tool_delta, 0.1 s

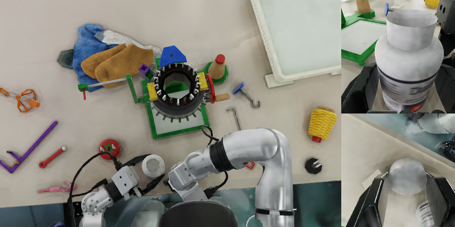R 28 911 68, 1 100 0, -84 1 -54, 38. L -41 882 101, 81 21 54, 55 0 -83, 56. Camera 927, 0 96 26, 100 0 0

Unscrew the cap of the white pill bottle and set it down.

R500500500500500500462 L500500500500500500466
